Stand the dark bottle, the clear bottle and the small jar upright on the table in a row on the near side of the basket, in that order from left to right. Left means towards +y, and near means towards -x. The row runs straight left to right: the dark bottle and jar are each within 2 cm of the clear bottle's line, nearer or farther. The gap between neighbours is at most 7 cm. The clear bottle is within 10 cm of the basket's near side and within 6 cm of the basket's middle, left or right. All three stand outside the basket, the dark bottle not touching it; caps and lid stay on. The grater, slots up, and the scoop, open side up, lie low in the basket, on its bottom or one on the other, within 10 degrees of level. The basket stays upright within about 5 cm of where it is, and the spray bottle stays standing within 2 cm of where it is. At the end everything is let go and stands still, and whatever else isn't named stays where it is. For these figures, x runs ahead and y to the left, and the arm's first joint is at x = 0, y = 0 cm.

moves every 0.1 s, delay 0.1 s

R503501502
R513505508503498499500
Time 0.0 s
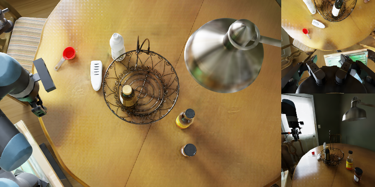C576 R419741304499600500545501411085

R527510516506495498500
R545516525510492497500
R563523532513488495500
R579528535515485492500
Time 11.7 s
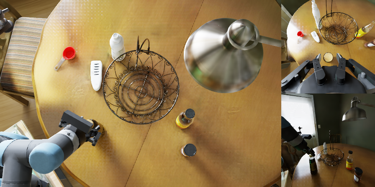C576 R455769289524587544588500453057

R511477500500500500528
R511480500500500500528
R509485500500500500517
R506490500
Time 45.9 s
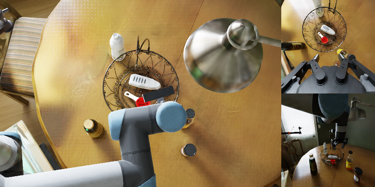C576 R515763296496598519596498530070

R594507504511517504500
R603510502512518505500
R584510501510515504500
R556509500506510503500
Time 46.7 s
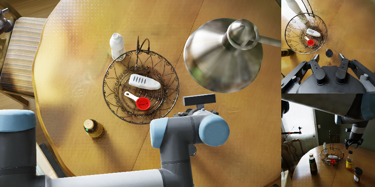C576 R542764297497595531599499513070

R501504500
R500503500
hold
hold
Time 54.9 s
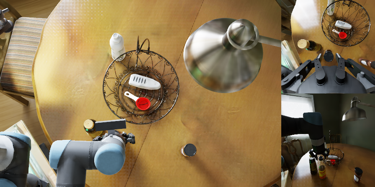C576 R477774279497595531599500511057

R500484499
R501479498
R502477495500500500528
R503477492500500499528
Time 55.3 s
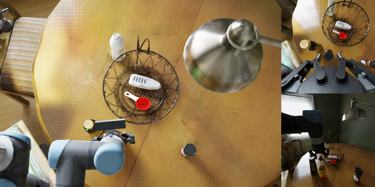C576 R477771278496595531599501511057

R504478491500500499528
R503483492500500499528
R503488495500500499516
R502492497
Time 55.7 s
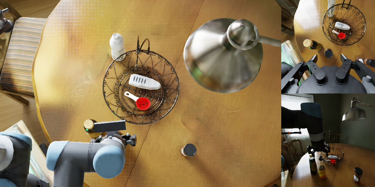C576 R477767276496595531599500511085

R502495499
R502496499
R502497500
R502497500
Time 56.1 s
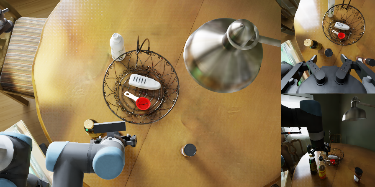C576 R477766276497595531599500511085

R502498500
hold
hold
hold
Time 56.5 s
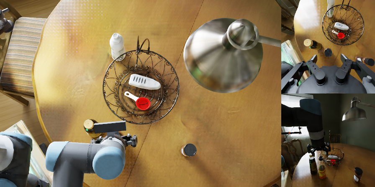C576 R478765276497595531599500511085

hold
R504501499
R519501496498499500500
R541502492495498500500
R567504487491497499500
R591510484488496499500
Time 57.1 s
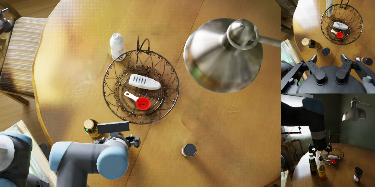C576 R484765275497596528599500512085

R612518483485495498500
R625528483483495498500
R600526488487496498500
R602534490486496498500
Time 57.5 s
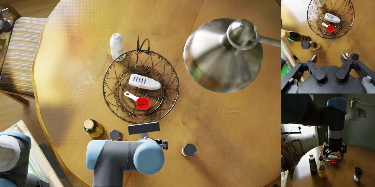C576 R510769270498599516599500516085

R599540492487496498500
R598546493487496498500
R589546495488496498500
R570540497490497498500
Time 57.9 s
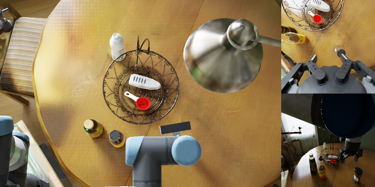C576 R533778268499600506598500519085

R546529499493498499500
R527519501496499499500
R514511502
R506506502
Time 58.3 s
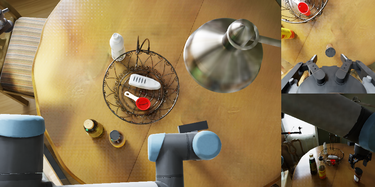C576 R544784267500600500598500520085

R503504502
R501503502
R500503502
R500502502
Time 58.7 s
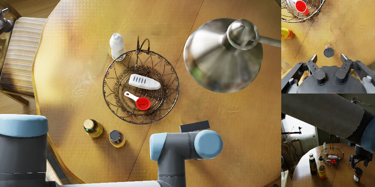C576 R545785267500600500598500520085

hold
hold
hold
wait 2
R500505499500500500487
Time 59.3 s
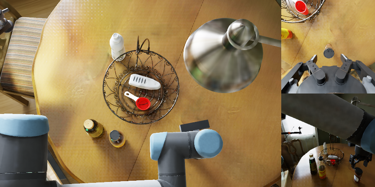C576 R545785268500600500598500520085

R501511500500500500487
R501517500500500500487
R500521500
R499519500
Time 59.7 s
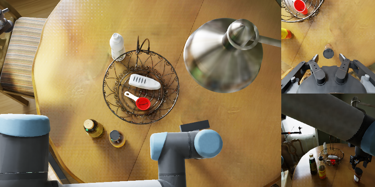C576 R546787268501600500598499520072

R499519500
R498518500
R498518500
R498517500
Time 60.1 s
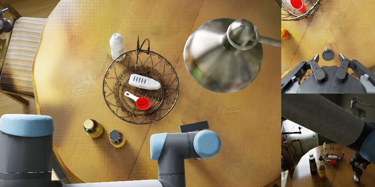C576 R546791268501600500598499520072

R498516500
R498514500500500501460
R498512500500500501460
R498509500500500501460
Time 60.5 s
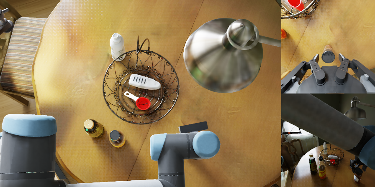C576 R546794268501600500598499520072

R498506500
R498505500500500501460
R497504500500500500460
R496496499500500501460
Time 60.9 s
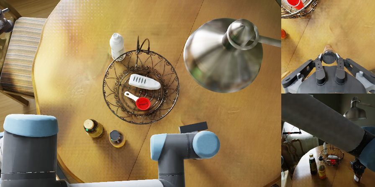C576 R546795268501600500598500520045

R495490499500500501460
R493484499500500501460
R493479499
R495480499
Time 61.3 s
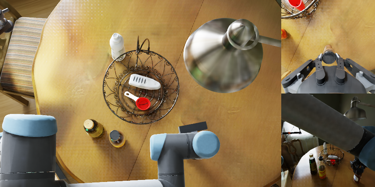C576 R545793268499600500598501520045

R496483499
R497488499
R498491499
R499493499
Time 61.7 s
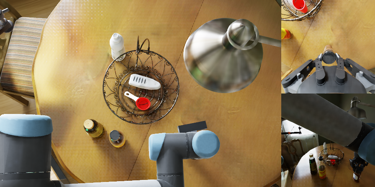C576 R544791268499600500598501520045

R500495499
R500496499
R500496499
R500497499
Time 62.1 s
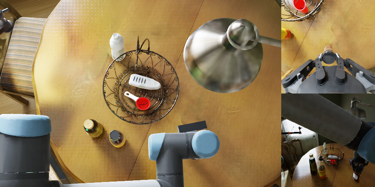C576 R544790268500600500598500520045

R500498499
hold
hold
hold
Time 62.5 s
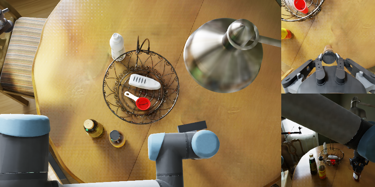C576 R544789267500600500598500520045

hold
R491501501
R467499503500499500490
R434499505
R401500507500497500490
R378504508500496500490
R399505507500497500490
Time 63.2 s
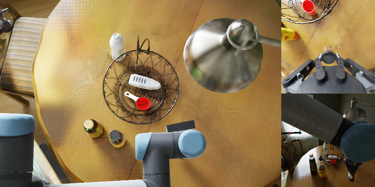C576 R527788268500600500598500521045

R402509505500497500490
R421510504
R444508503
R463506503
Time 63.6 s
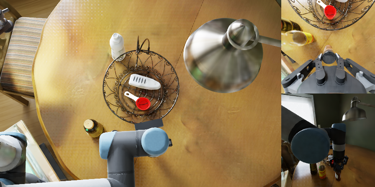C576 R505790269500600500597500523045

R479504502
R489503502
R494502502
R497502502
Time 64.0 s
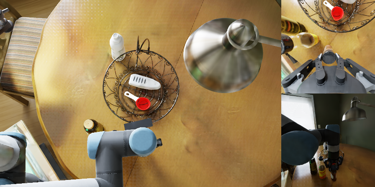C576 R501790269500600500597500524045

R498502502
hold
hold
hold
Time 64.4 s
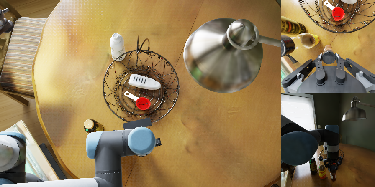C576 R500791270500600500597500524045

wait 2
R499506499
R498511498
R497513498
R497513498
R498511498
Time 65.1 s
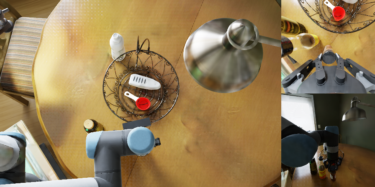C576 R500793270500600500597500524045

R499509498500499500523
R500507498500499500523
R500505498500500500523
R500504498500500500523
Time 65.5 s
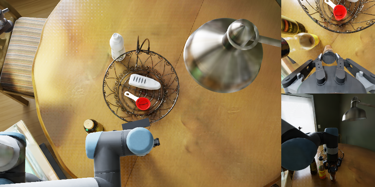C576 R499795270500600500597500525046

R500497498500500500522
R500490498500500501507
R500484498
R500479498
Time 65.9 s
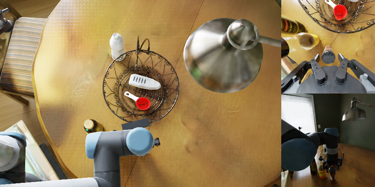C576 R499794270500600500597500525068

R501476499500500500517
R501474499500500500517
R502473499500500499517
R502477499500500499517
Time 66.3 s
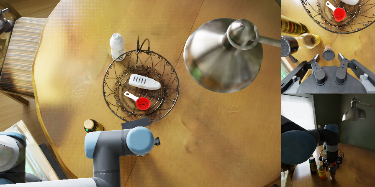C576 R499789270499600500597501525079

R502483499500500499506
R502489499
R501493499
R501495499
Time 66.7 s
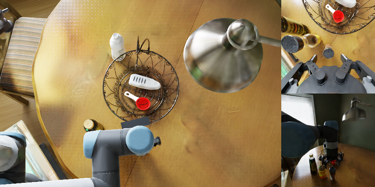C576 R499786270500600500597500525085

R501497499
R501498499
hold
hold
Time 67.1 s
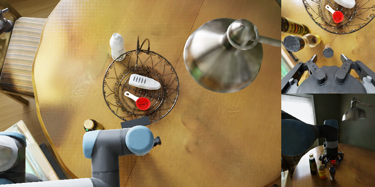C576 R499784269500600500597500525085

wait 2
R495497491500502500500
R481489470500505500500
R462481446500510501500
R442477429500513501500
R432479425500515501500
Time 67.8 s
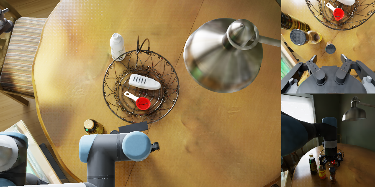C576 R495781261501600500598499520085

R437485438500513501500
R452492458500510501500
R469497476500506500500
R482500488500503500500
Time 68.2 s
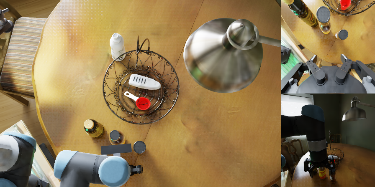C576 R481777247500600500600500509085

R490502495
R494503498
R496503499
R497503500
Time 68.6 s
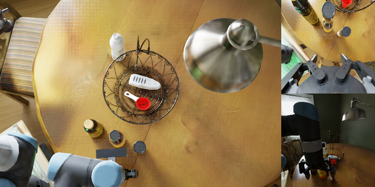C576 R479777245501600500600499508085

R499502500
hold
hold
hold
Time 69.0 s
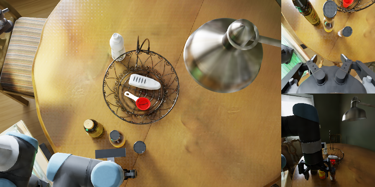C576 R478777245500600500600500508085

hold
hold
hold
hold
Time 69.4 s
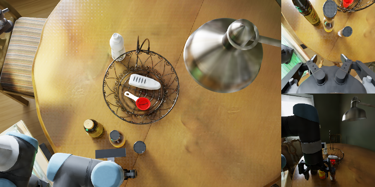C576 R479777245500600500600500508085

hold
hold
hold
hold
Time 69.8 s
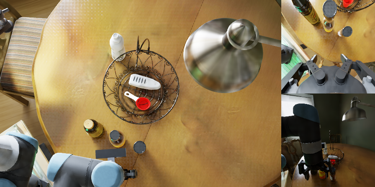C576 R479777245500600500600500508085

hold
hold
hold
hold
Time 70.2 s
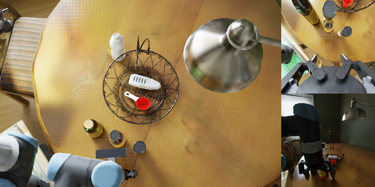C576 R479777245500600500600500508085

done
